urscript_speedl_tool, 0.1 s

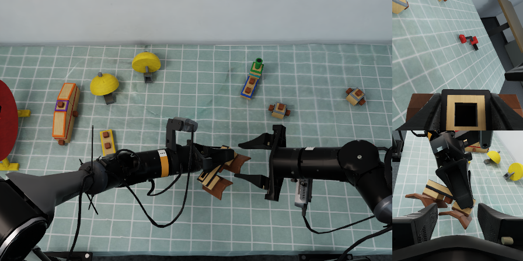R 97 667 223, -77 59 23, 16 -18 97, 55. L 58 699 252, 93 29 25, 37 -81 -45, 31. Camera 852, 0 92 40, 100 0 0

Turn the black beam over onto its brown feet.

speedl(in_tool([-0.073, -0.043, -0.016, 0.09, -0.41, -1.10]), a=5) # right
rq_move(113) # right
speedl(in_tool([-0.103, -0.016, 0.012, 0.09, -0.52, 1.01]), a=5) # left
rq_move(255) # left
